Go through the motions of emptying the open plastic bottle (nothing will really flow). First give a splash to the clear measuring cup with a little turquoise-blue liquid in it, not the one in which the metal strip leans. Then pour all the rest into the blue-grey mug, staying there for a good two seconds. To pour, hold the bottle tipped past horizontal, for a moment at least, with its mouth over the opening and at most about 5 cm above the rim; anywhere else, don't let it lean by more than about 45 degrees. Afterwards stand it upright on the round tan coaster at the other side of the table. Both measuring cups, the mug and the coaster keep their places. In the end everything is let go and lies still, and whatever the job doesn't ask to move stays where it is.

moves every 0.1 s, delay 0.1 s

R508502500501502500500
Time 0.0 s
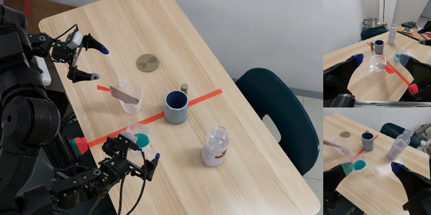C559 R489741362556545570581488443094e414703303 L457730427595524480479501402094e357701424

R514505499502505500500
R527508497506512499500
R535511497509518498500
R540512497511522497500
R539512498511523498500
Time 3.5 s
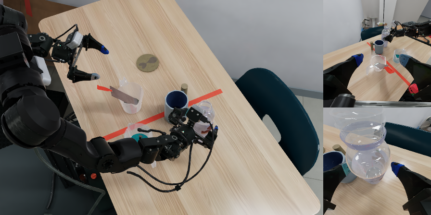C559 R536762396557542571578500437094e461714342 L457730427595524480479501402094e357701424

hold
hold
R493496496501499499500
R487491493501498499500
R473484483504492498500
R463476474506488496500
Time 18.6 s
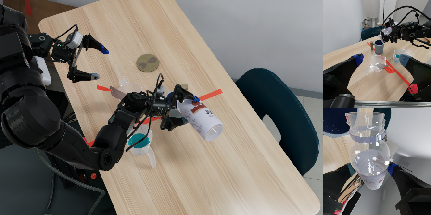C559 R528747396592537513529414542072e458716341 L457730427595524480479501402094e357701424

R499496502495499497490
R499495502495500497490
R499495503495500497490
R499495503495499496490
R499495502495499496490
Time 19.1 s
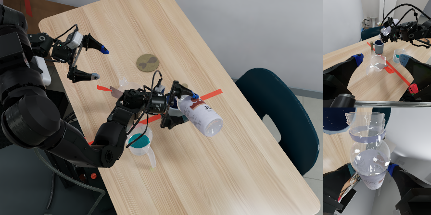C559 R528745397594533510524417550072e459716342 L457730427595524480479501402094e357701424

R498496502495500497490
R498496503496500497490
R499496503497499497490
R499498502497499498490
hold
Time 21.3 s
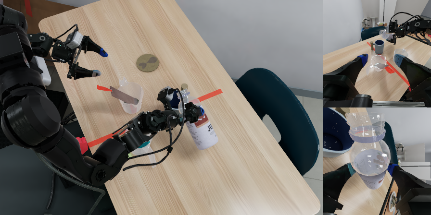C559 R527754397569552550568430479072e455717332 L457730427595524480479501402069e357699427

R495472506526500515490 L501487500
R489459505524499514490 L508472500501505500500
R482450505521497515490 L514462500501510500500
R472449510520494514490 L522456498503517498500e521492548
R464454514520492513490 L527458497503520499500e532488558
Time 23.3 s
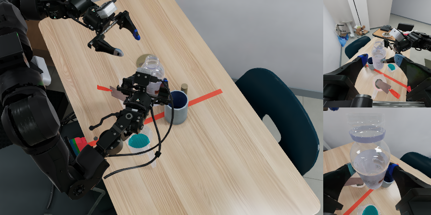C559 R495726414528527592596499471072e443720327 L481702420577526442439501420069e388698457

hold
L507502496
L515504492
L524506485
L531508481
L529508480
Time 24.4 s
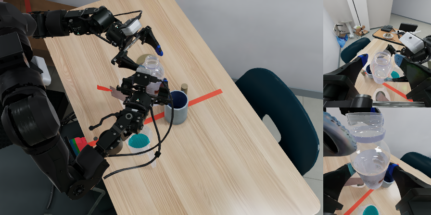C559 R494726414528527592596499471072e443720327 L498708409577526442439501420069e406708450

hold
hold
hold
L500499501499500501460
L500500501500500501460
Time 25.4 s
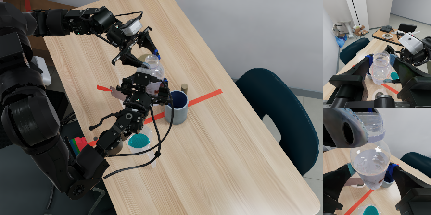C559 R495726414528526592596500471072e443720327 L498707409577526441439500421038e406707451

hold
R500501500500500500523
R500501500500500500523
R498499494500500500519 L501500505
R497498487 L500497506498502500490
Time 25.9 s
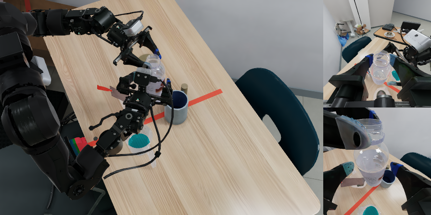C559 R493725413527525593596500472093e442718323 L498709411577528443440501420038e406706452

R494495473 L502497520
R492492463e492484461 L505496532
R492492464e493481461 L504499546499492498490
R493493469 L502501553498486498490
R495496479 L497506554499482499490e479488509
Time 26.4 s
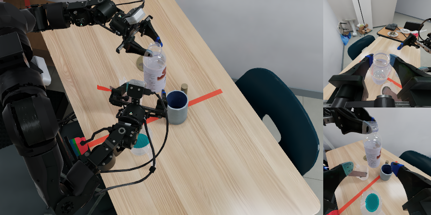C559 R489721399527525593596500472093e439714312 L499710428582527450448501415038e402704454

R498498486 L495508553499479500490e477489508
R499499494 L491512550500479500490
R501500497e504494493 L490513546499479499490
Re506494493 L490516546499478499490
R500502499 L489518547499478499490
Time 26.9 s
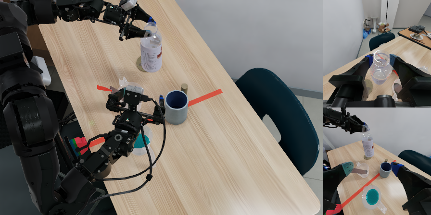C559 R489720395527526593596500472093e437711307 L496718458596526490489501401038e393701455

L488526543499481500490
L488532543499482500490
L491535531499489500490
L494534518498496499490
L497528507
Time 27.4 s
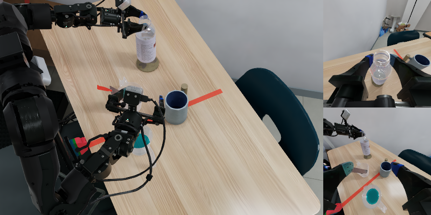C559 R489720395527526593596500472093e438710306 L490732475596527511511502401038e391704453

L500522501
Re504496496 L503512498
Re505496496 L503508498
L503504498
L503503496
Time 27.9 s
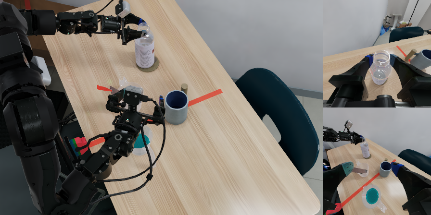C559 R489721395527526593596499472093e439709306 L490740476596526512512501401038e393707451

L502502496
L502502495
L502501495
L502501495
L502501495
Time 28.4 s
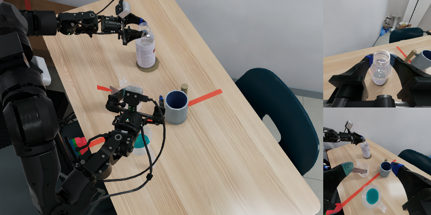C559 R489720395527526593596500472093e439709306 L490740476596525512512501401038e393707451

L502501495
L501501496
L501501497
L500501497
L500501498
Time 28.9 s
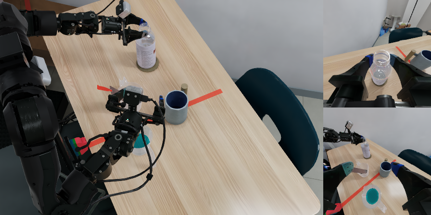C559 R489720395527526593596500472093e439709306 L491740476596525511511501401038e394707451

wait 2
L500501499500500500537
L500501499500500500537
L500500500500500500530
L499498504501499500511
L494497503
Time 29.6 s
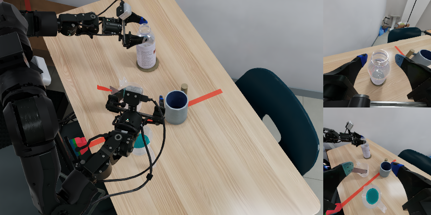C559 R489721395527526593596500472093e439709306 L491741474596526509510500400073e391706451

L490496501
L478493500
L469489500
L465489499
L466488497
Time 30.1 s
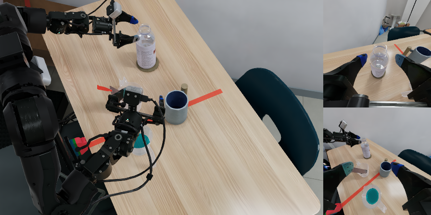C559 R489720395527526593596500472093e439709306 L478738474596527510511500401073e383701452

L474491497
L483494498
L493496499
L498497501
L500497502
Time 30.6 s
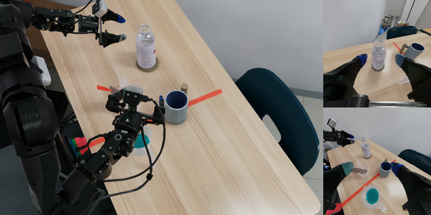C559 R489720395527526593596500472093e439709306 L472736472596527509510500400073e376695453

L500498503
L500497502
L500497502
L500498502
hold
hold
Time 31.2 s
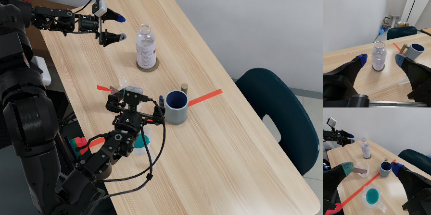C559 R489720395527526593596500472093e439709306 L472736473596526510510500401073e376695453

hold
hold
hold
hold
hold
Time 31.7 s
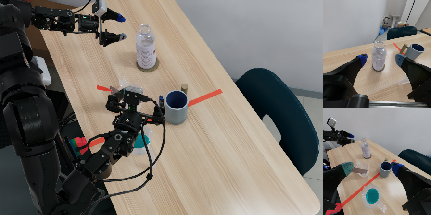C559 R489720395527526593596500472093e439709306 L472736473596526510510500401073e376695453

hold
hold
hold
hold
hold
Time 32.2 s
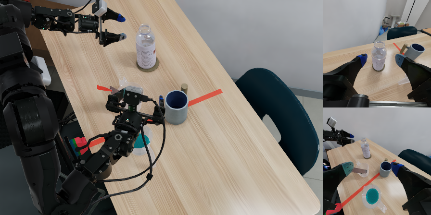C559 R489720395527526593596500472093e439709306 L472736473596526510510501401073e376695453

done
